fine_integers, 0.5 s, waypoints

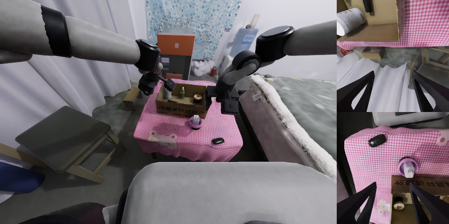R 375 -136 162, 0 0 -100, 14 99 0, 60. L 504 157 180, 36 25 -90, -91 32 -27, 68. Base. Camera 65 59 461, 70 1 -72, 0 -100 -1
37457,-13633,16152,2142,31314,-65,5957,50389,15689,18017,-16044,21557,-223,6823,0,0,0

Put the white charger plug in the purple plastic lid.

done
